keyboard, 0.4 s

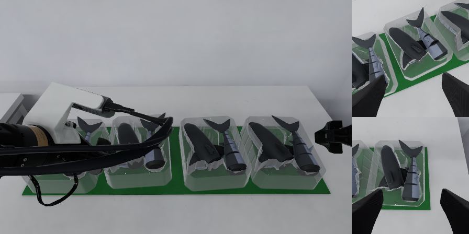R 321 324 276, 0 77 63, 100 1 0, 75. L -155 320 247, 21 77 61, 94 1 -34, 75. Camera 507, 0 70 72, 100 0 0

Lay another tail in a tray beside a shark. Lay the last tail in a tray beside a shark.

L> f1
